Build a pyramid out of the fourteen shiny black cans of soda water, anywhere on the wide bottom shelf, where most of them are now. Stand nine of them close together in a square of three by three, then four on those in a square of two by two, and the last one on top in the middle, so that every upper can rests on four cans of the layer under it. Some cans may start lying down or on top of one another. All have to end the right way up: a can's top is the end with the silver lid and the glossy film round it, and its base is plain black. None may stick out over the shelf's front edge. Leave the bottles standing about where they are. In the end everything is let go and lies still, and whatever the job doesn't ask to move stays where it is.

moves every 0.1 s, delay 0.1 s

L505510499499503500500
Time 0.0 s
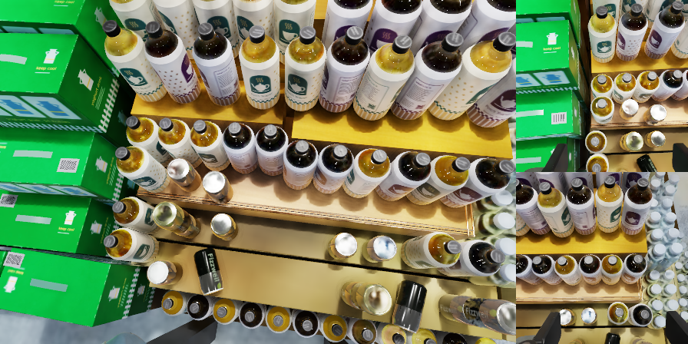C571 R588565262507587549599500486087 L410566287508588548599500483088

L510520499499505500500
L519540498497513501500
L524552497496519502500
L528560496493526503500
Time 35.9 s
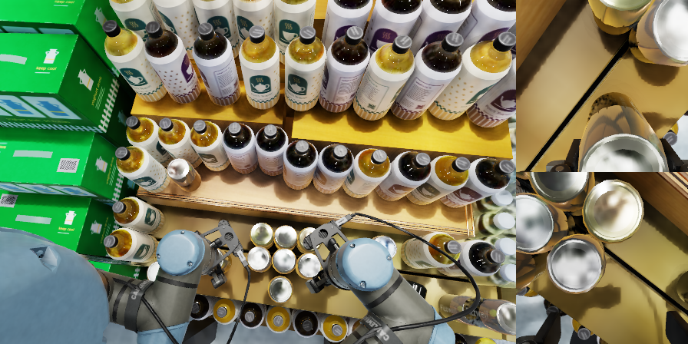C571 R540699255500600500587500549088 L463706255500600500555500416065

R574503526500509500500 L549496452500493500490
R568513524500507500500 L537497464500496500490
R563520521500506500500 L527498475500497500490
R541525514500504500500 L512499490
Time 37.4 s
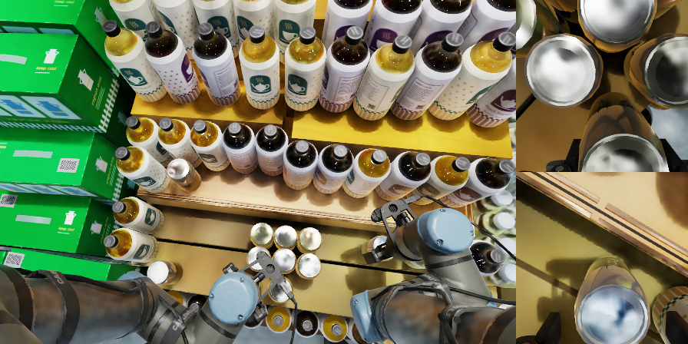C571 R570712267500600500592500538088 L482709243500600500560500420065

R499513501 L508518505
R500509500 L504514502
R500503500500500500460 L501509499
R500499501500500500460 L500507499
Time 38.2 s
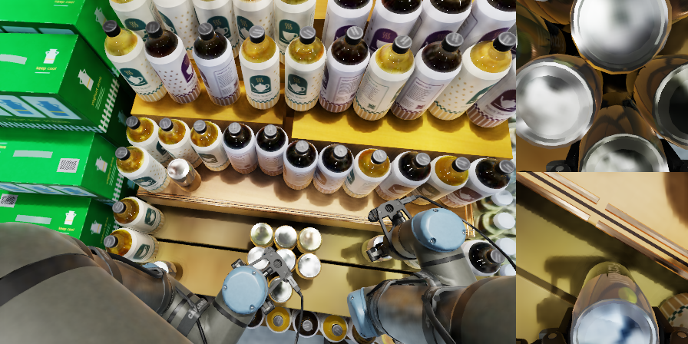C571 R570714267500600499592500538063 L484715244500600500560500420065

R481486482500498500460 L500500499500500500511
R471487473501497500490 L499501499500500500505
R461488462501494500490 L499488499500500500515
R458489460501493500490 L500476499500500500512
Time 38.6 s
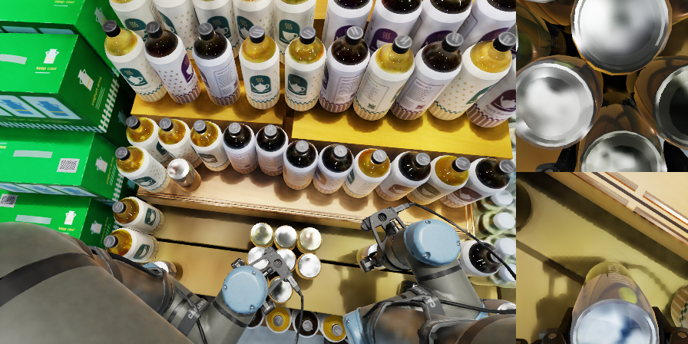C571 R561710258500600500591500541063 L485714244500600500560500420075

R455491459500492500490 L488468500500501501513
R454493459500492500490 L477470502499502501500
R454494461500491500490 L449479505498504503500
R453494461500491500490 L433486508497506504500
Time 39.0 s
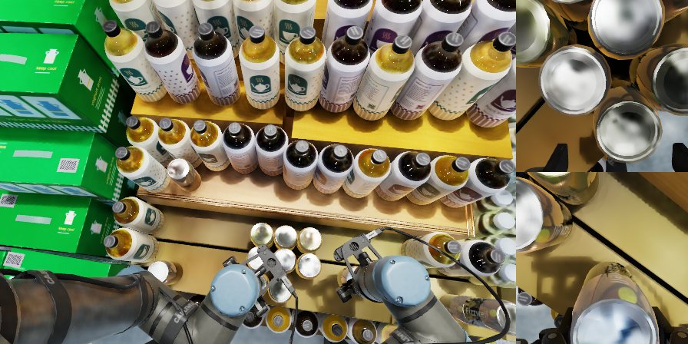C571 R545707243500600500586500551063 L477703245499600499559500419087

R453495463500492500490 L418494508496509505500
R452496465500493500490 L419496509496511506500
R458497477500495500490 L419500509496511506500
R463497487500496500490 L419502509497511507500
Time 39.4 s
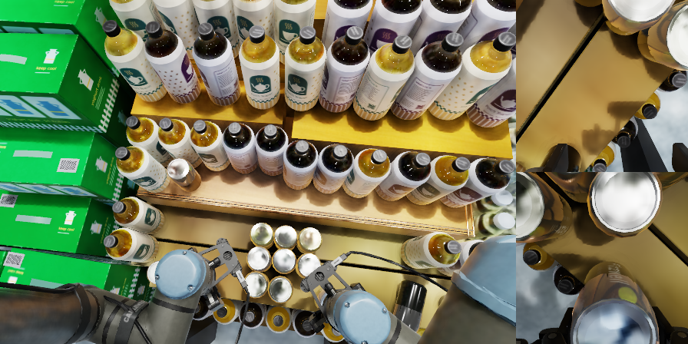C571 R528706231501600500581499559063 L448702249491600495548500412087

R478498502 L422507507497509505500
R488498510 L425510506497508505500
R498499511 L445513503498505503500
R499499505 L463514501499503502500
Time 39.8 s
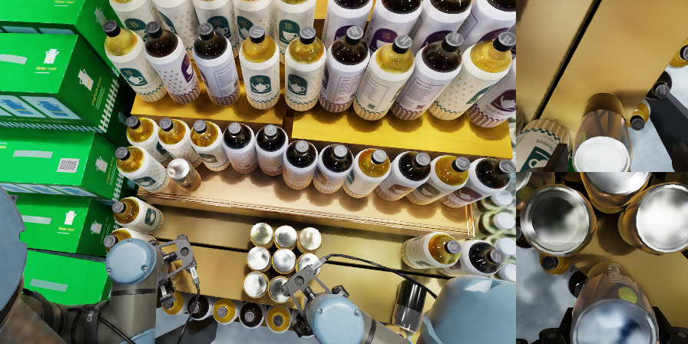C571 R523705233501600500580499560063 L421704252485599494539500408087

L485510499
L494505499
hold
hold
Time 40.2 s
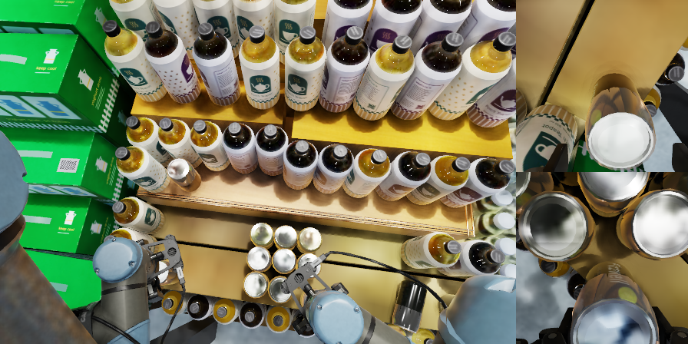C571 R523705233501600500580499560063 L418707252484599494538500408087

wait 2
R494507507 L501509499
R489515514 L503518500
R486521517500499501490 L502523500
R489522514 L501520500
R493517508 L499514499
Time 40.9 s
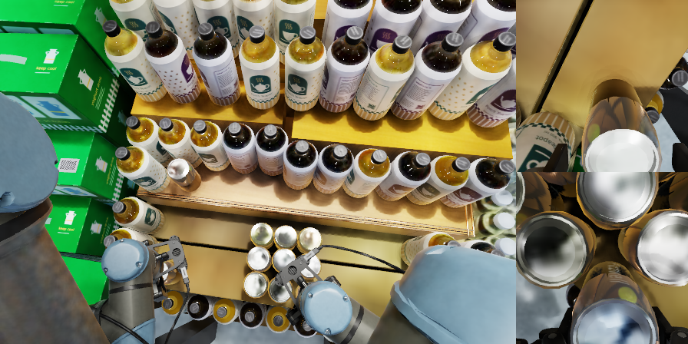C571 R519711238500600500580500561063 L418713252484599494538500408087

R497513505 L499510499
R500507501 L499504499500501501460
R500506501 L500500499499500501460
R499503500 L500496499500500500460
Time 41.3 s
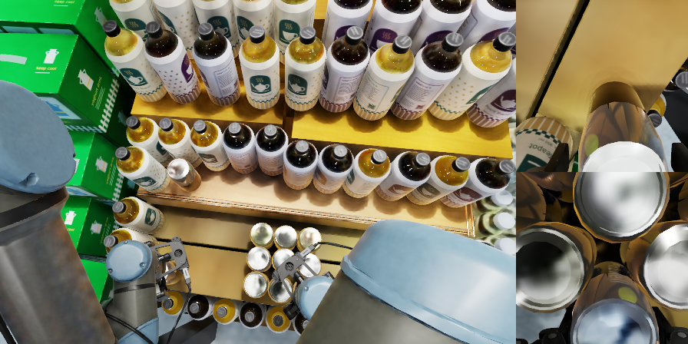C571 R518715239500600500580500561063 L418716252483598494537500407070

R499502501 L500494500500500500460
R499500501500500500514 L503486500500500500460
R500500501500500500508 L507478501500500500460
R500500500500500500513 L525464505500500500460
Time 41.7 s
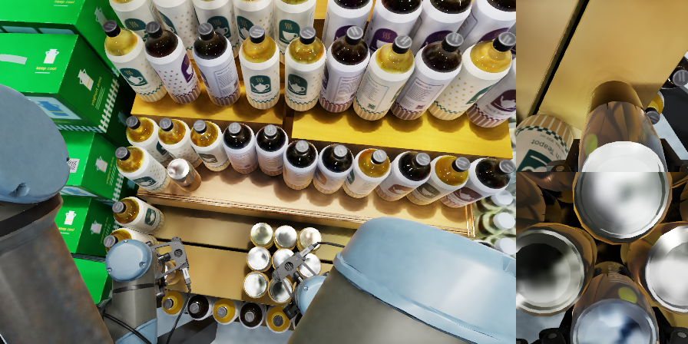C571 R518715239500600500580500561067 L419711252483598493538500407064

R500499500500500500508 L542457508
R500488500500500500515 L559454514
R500476500500500500512 L563457514
R508470500500495501512 L568461515
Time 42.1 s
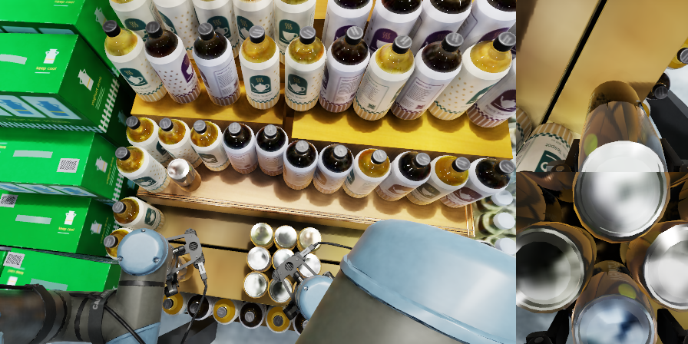C571 R518712239500600500580500561087 L437696256483598493538500407064

R518473500500491501500 L568463514
R534484500500479502500 L570467515
R543492500500470504500 L570468515
R547500499499462505500 L572470515
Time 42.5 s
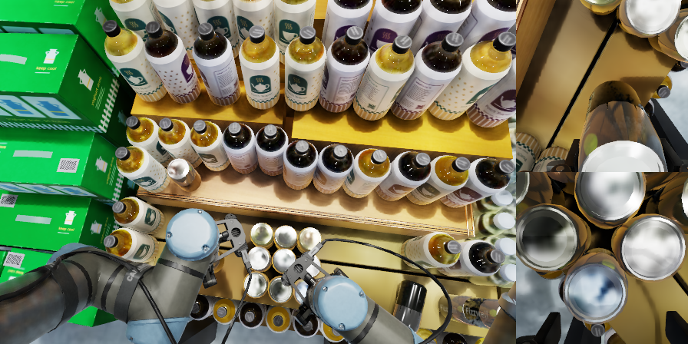C571 R528705239497600500564502577087 L462684261483598493538500407064

R545501499499461505500 L572472515
R540502499498459505500 L570477514
R540502499498459505500 L567482513
R538503499497458504500 L549492509
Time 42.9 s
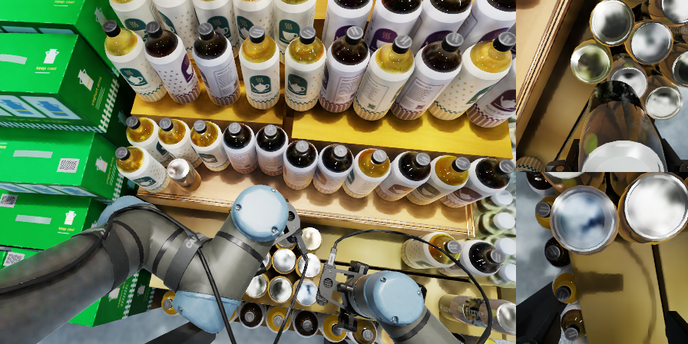C571 R543705239492600495518507598087 L487674266483598493538500407064

R537503500497459504500 L534501507
R536503500496458504500 L514505502
R537503499496459504500 L507502501
R538503500495458503500
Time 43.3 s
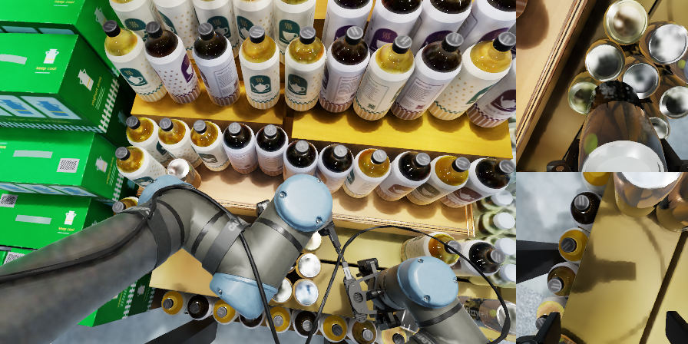C571 R557706238492599486466511594087 L496674268483598493538500407064

R539503500495459502500
R541504501495459501500
R543504500496460501500
R545505500496463500500
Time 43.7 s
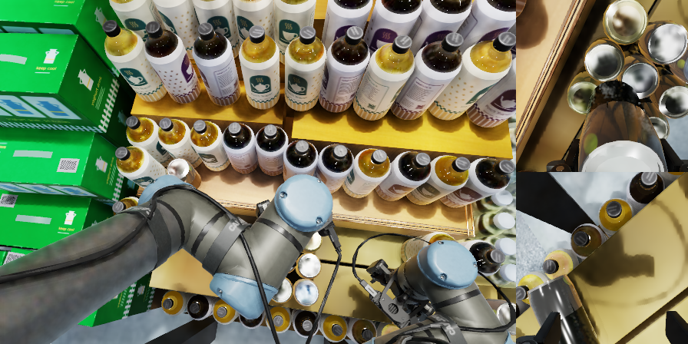C571 R571708238500597478424514564087 L496675268483598493538500407064

R546505499496467499500
R538505499497477499500
R530504500498484499500
R515502500499493500500
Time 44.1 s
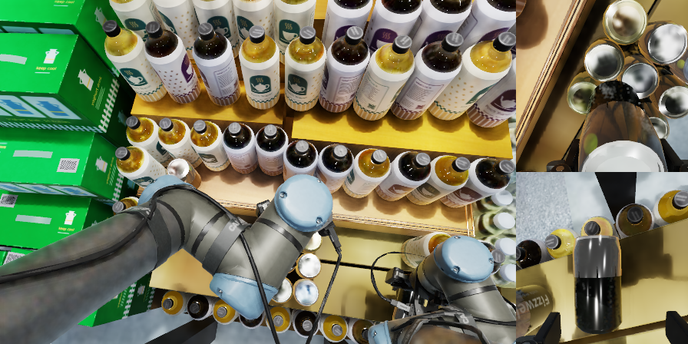C571 R585709238508596475408517535087 L496674268483598493538500407064

R507501500499497500500
hold
hold
hold
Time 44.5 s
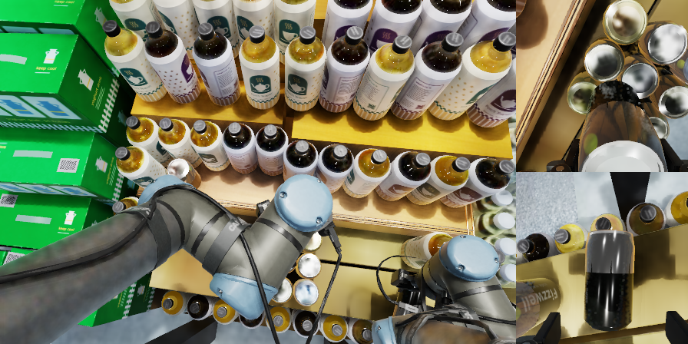C571 R587710238509596474407517533087 L496674268483598493538500407064

hold
R502509499500501500500 L500510500
R503517498500502500500 L500519500
R505536493500504500500 L500524500
R505547489500505500500 L499522500
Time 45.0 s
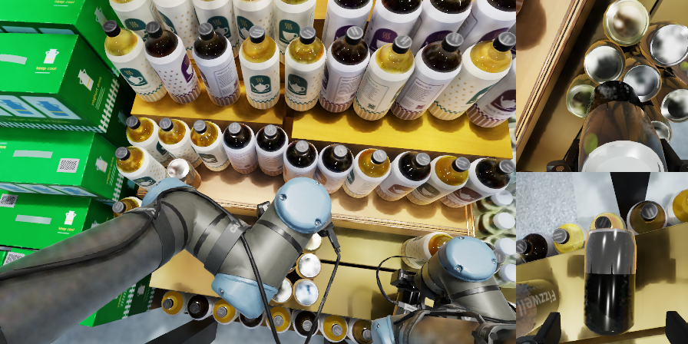C571 R588715237508596474408517535087 L496679268484598494538500407064

R505549486500504500500 L499517500
R503541488 L499513499
R502528492 L500508500
R502521494 L500506499
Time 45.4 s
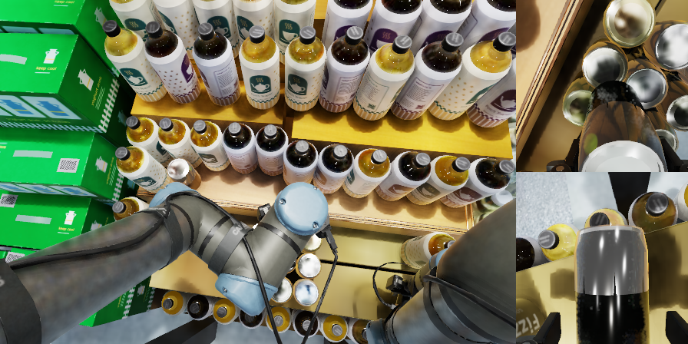C571 R589731233508596474409517538087 L496684268484598494538500407064

R501512497 L500504500
R501509497 L500502500
R500503499500500500460 L500502500500500500514
R500500500500500500460 L500501500500500500506
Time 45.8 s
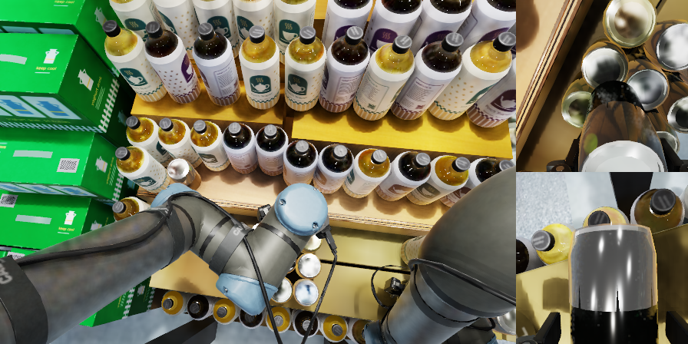C571 R590734232507596474409517538087 L496685268484598493538500407064

R500496501500500500460 L500501500500500500511
R500494500500500500460 L500501499500500500506
R494486503499501500460 L500489499500500500515
R488479505498502501460 L500477499500500500512
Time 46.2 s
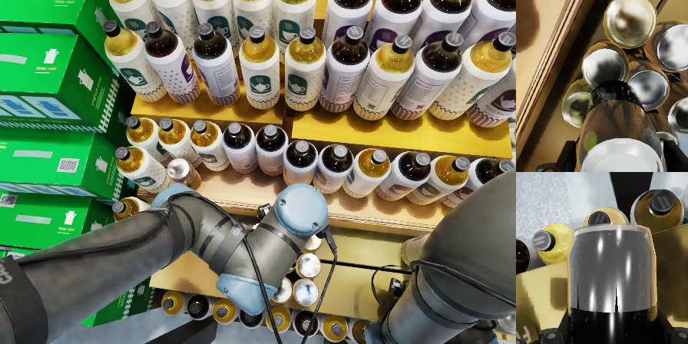C571 R589732232507596474409517538064 L496684268484598494538500407076

R470465515496507503460 L498459501503501491511
R457458521494511505490 L498450503507502482500
R446453529492516508490 L495449504511503471500
R445455528490517510490 L495455504513503466500
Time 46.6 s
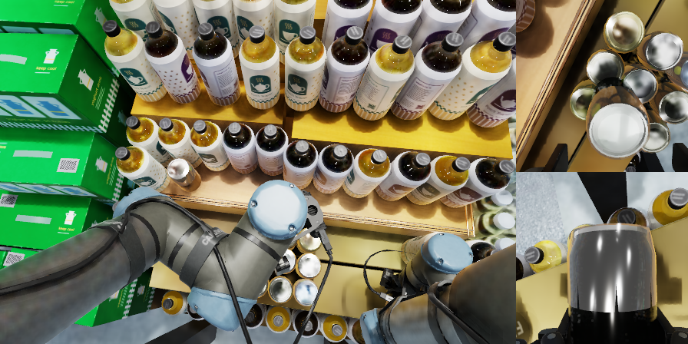C571 R576719238499594466413516547064 L495668269502600501536500407087

R445456528489519512490 L493460504514503462500
R445457528489520512490 L494460505514503462500
R446458528490521513490 L493460505513503464500
R446458528490522514490 L493460505511503466500
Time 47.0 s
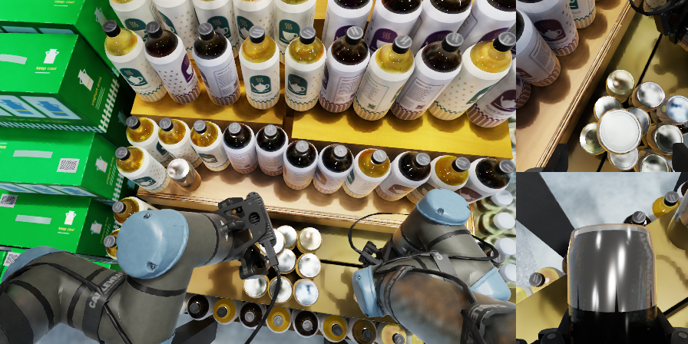C571 R556703248475587457425511566064 L493653270548586516532500405087

R446459527491521516490 L493466503508502476500
R447459527492521516490 L494474503505502485500
R446459528493520516490 L497487501502501494500
R445458529494520516490 L498495501
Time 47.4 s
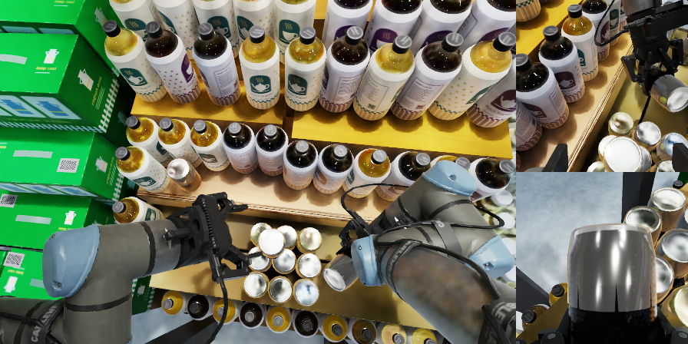C571 R537688258447574459444506582064 L490643271567571521529500404087

R444458529495519516490
R443458529496518515490
R444458530497515513490
R445459529498512511490
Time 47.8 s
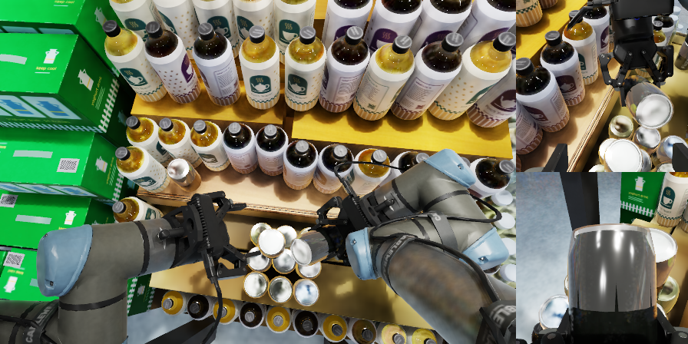C571 R516674268426560469463502593064 L490643271568571521529500404087

R458469522500508507490
R469477516500505505490
R486489508
R493494504
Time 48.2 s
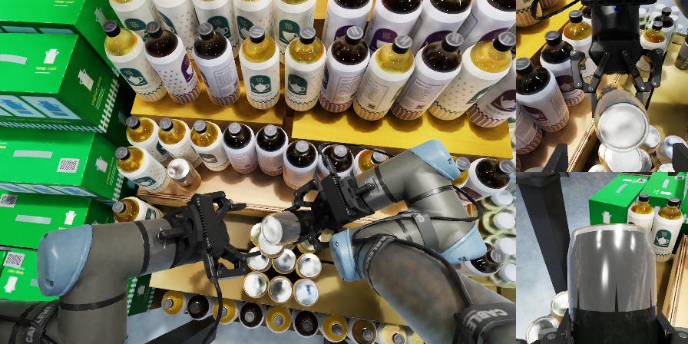C571 R504664275420554475470500595064 L490643271568571521529500404087

hold
hold
L508507501
L515514502
L525524505
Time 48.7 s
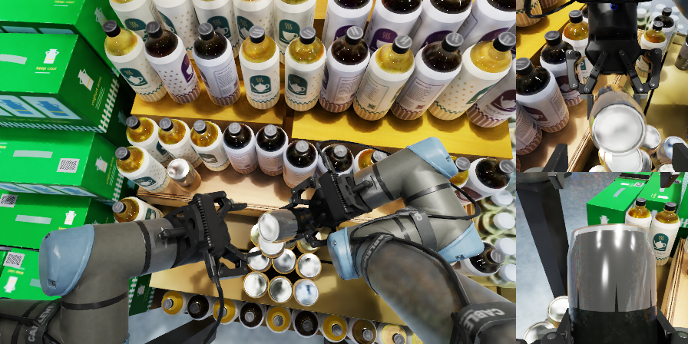C571 R504664275420554475470500595064 L493645271568571521530500404087

L528528507
L525526507
L518519505
L510510504
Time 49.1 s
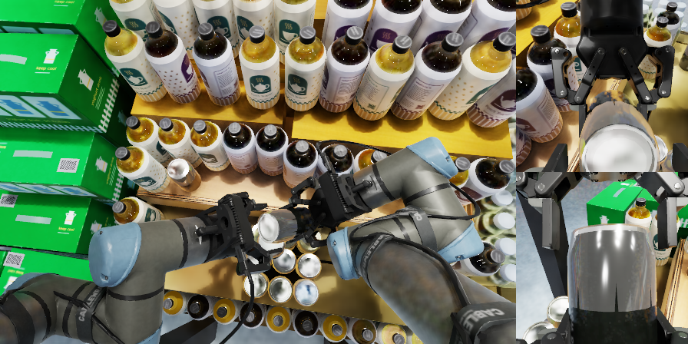C571 R504664275420554475470500595064 L501654274568571521530500404087

L507507502
L503503501500500500460
L501501500500500500460
L500499501501500500460
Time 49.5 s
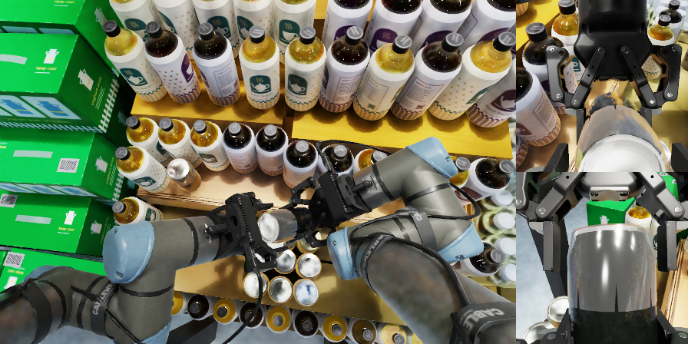C571 R504664275420554475470500595064 L503656274568571520530499404070

L500499501501500500460
R500500500500500500524 L501500499500500500460
R500500500500500500524 L501500499500500500460
R510493503500500500524 L501500499500500500460
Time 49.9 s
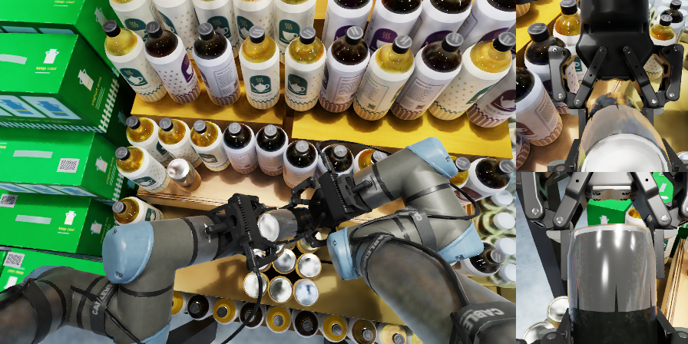C571 R504664275420554475470500595070 L503656274568571521530500405064

R520487506500500500517
R537479508501502498500 L508501496499498504490
R546476507501503497500 L515503492497497508490
R559485495502508493500 L526508487493492518490
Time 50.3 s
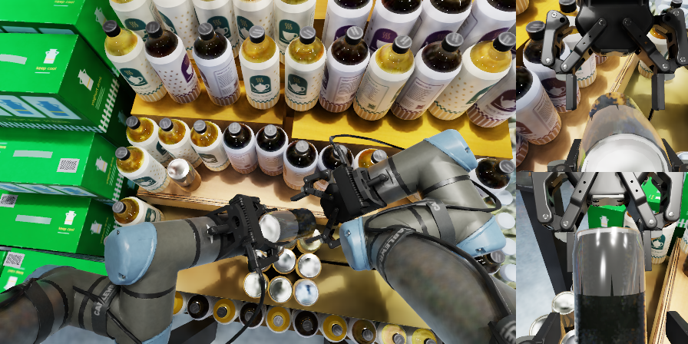C571 R514658277420556477472500596088 L505656273564574521532500405064

R564496482502512491500 L529512486490488526490
R566507471502517486500 L530518485487485532490
R564507471502519485500 L526522486485484533490
R562508472501521482500 L519529489483485531490
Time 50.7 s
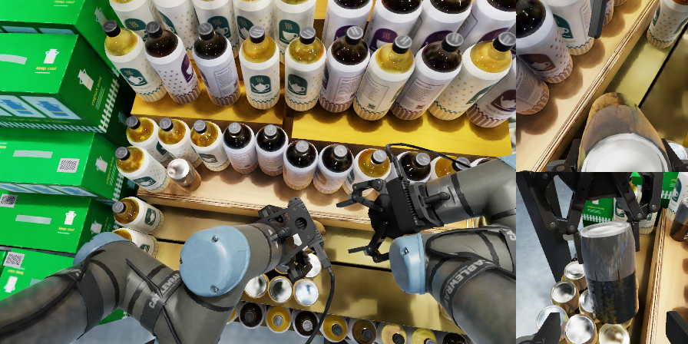C571 R537658270426567492490501599088 L515663268530594516547499412064

R561509472501522482500 L515533491483485528490
R560510472499523481500 L507530495487490519490
R559510471498523481500 L504525497492493513490
R558510471495524481500 L500513500497497505490
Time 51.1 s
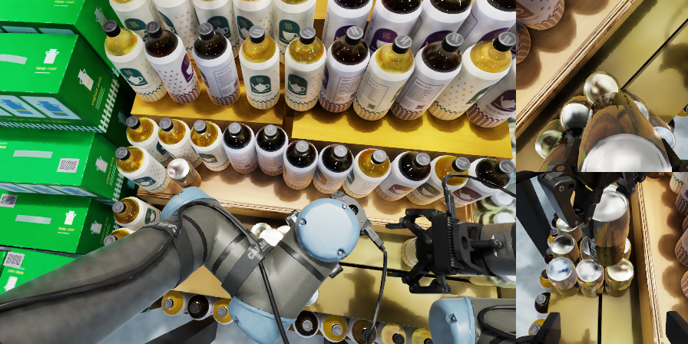C571 R559662260444582510518500598088 L518673265502600501560500420064

R557510471495524481500 L501505500
R558511471493524482500 L501499500
R558511471492523482500
R559512469490523483500
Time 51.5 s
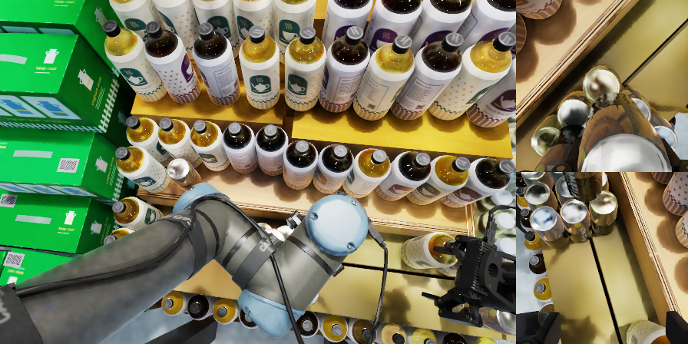C571 R579665249469594516546500589088 L518675265500600500561500421064

R559513468490523484500
R561514467489522486500
R561515467489521487500
R560517467490518490500
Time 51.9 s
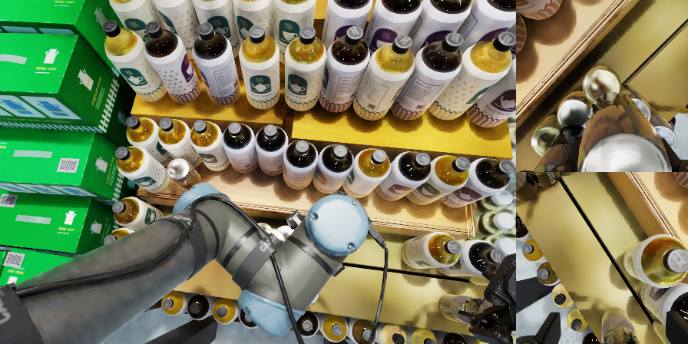C571 R601670238491599509569500572088 L519675265500600500561500421064

R558519468491515491500
R544518475493510495500
R531516483495506496500
R513510493498502499500
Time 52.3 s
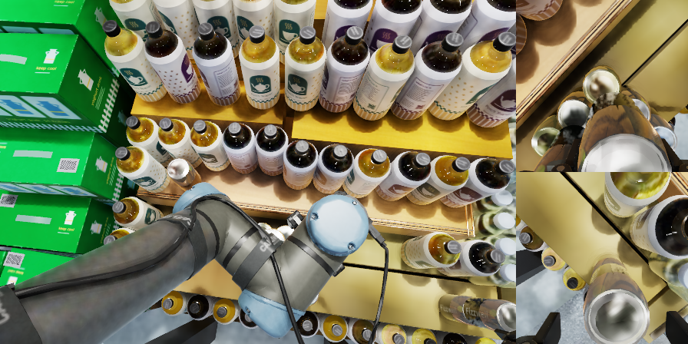C571 R617676229499600500579501561088 L519675265500600500561500421064

R506505497
hold
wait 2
R500507501 L493508501
R498515504 L486515502
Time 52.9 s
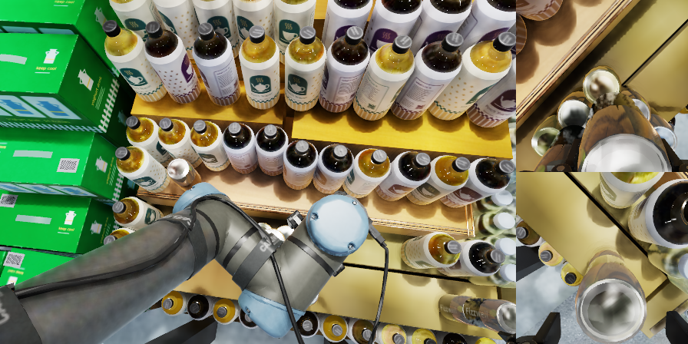C571 R619678228500600500579500561088 L519675265500600500561500421064

R498520504 L482522502
R497519502 L485522501
R499514500 L491518500
R499510500 L495514500
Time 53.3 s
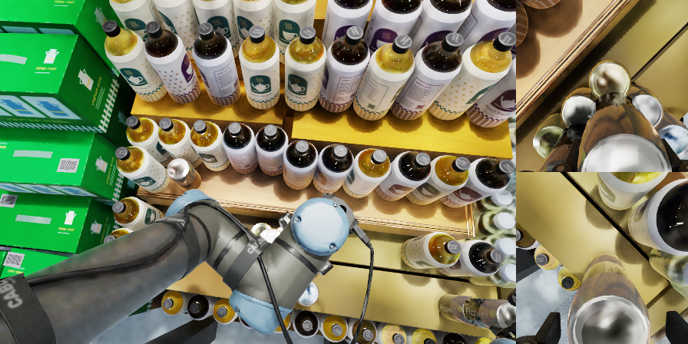C571 R618685230500600500579500561088 L514682266500600500561500421064

R500504499500501500460 L498509500
R500500499500501500460 L498507499
R500496499500500500460 L498504499
R500494499500500500460 L498504499
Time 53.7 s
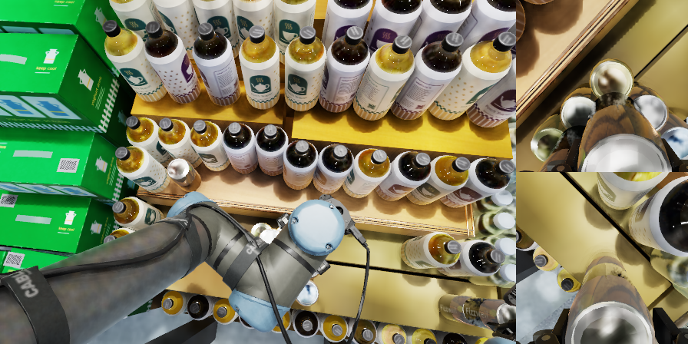C571 R618685230500600500580501560063 L513684266500600500561500421064

R493490501500500500460 L499503500499501501514
R486488502500500500460 L498502499499500501506
R464487505500500500460 L499501500500500500512
R448488506 L498501499500500500507
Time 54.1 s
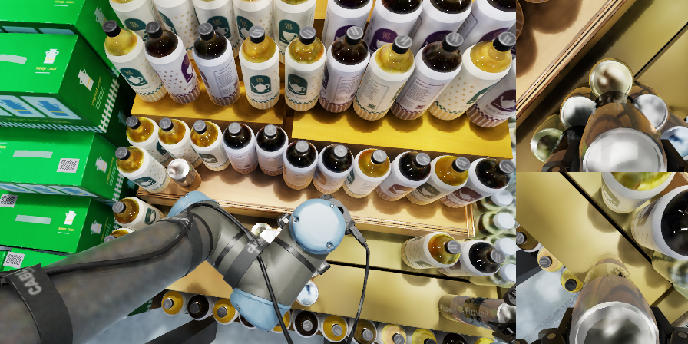C571 R614681230500600500580500561064 L513684266500600500561500420072

R432490508 L499490500500500500516
R430492508 L498478499499500500512
R428494508 L491470506501497499511
R428495508 L482472511501495499500
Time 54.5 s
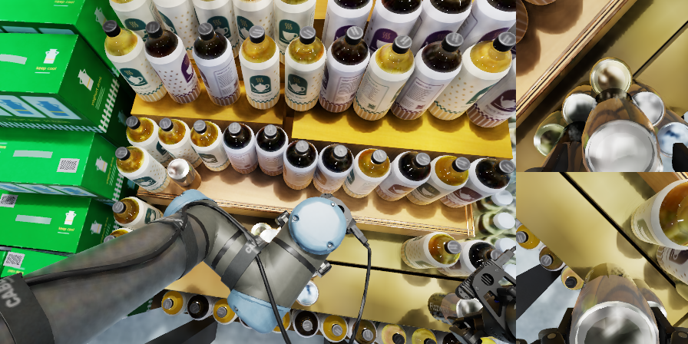C571 R589678233500600500580500560064 L513678266500600500561500421087

R428495509 L463482522502487498500
R428496509 L451491529503482497500
R428496508 L443498534505475496500
R427497508 L445499534506473496500
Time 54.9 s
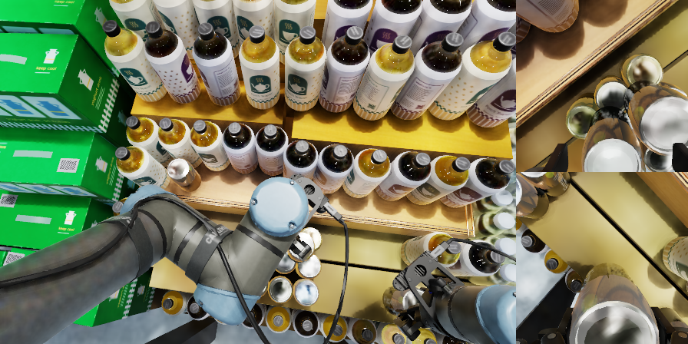C571 R563677237500600500580500560064 L498672276503600505575500434087

R427496509 L446500533506470496500
R428497509 L447501532507469496500
R428497509 L449502531507468497500
R428498508 L449503530508468497500
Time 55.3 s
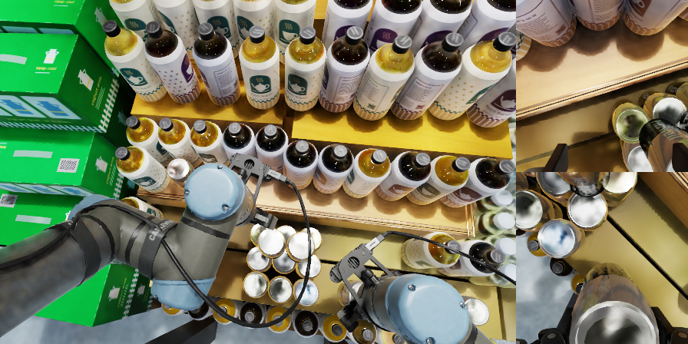C571 R537675240500600500580500560064 L479672288505599515595500468087

R432498508 L448503530508468498500
R438499507 L447504530508469499500
R455499506 L446504531507470501500
R468499503 L445505532507471501500
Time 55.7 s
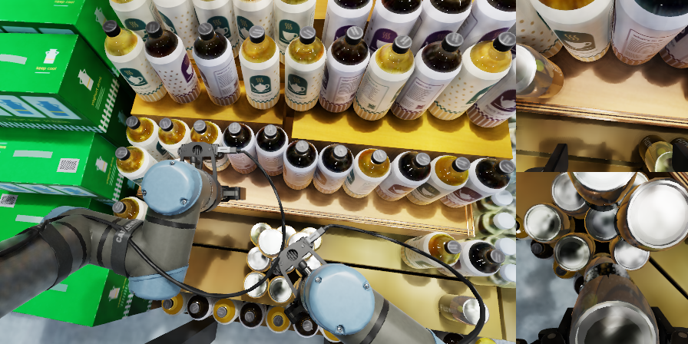C571 R514675243500600500580500560064 L460673300498596526600500506087

R486500501 L444505532506474502500
R493500500 L445505531505477501500
L457504524503485501500
L468504518502491501500
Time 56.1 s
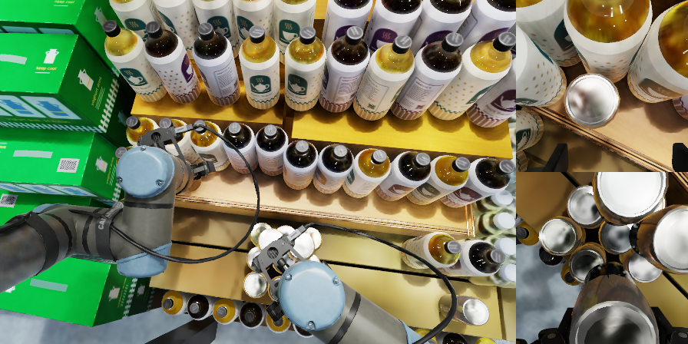C571 R510675243500600500580500560064 L441674311489594531594500535087

L484503508501497501500
L492502504
hold
L500502499
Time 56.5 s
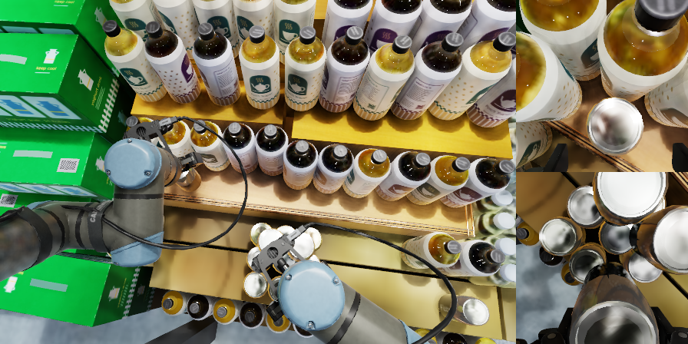C571 R510675243500600500580500560064 L438674313487594532593500538087

L500502499
L500502499
L500502499
L500502499
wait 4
R501508507 L498511503500500500489
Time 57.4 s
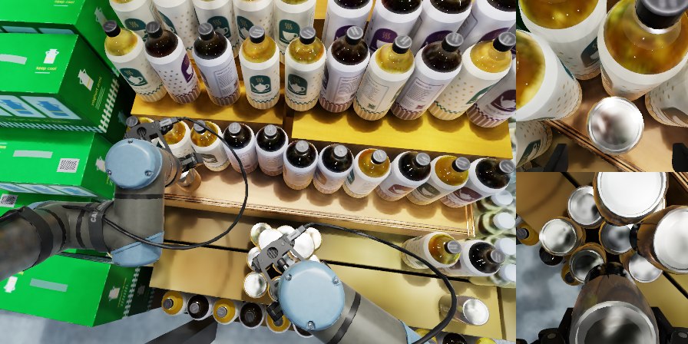C571 R510675243500600500580500560064 L438674313487594532593500538087

R502516514 L496522506500500500489
R503522516 L495533510500500500490
R502522513 L495534512
R501517507 L496528510
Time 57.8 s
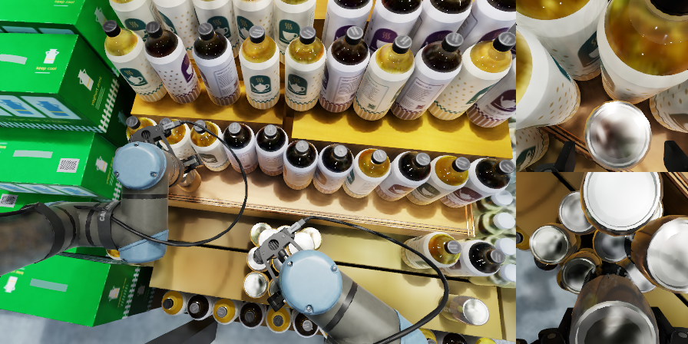C571 R511681248500600500580500560064 L436684316487594532593500538077

R501513504 L496520507
R501508501 L498511504
R502506500 L498508504
R501504500 L499505503
